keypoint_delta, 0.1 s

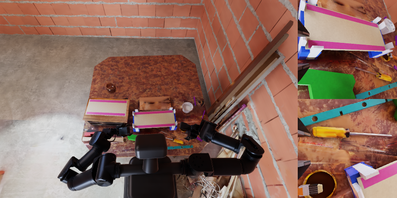R 292 1245 370, -26 96 6, 29 2 96, 41. L -152 1186 402, 62 72 33, 9 35 -93, 47. Camera 1328, -1 87 50, 100 1 0

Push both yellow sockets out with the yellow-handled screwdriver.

R479501497509503492511504501 L498504505500503480504507491
